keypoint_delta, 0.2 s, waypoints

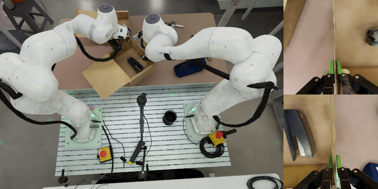R 49 963 598, 0 100 -1, 77 0 64, 8. L -169 961 661, 0 100 0, 64 1 -76, 4. Camera 1081, 0 94 35, 100 0 0

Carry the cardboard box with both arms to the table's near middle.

R523500496503499505492499496 L521500497498500503504500496
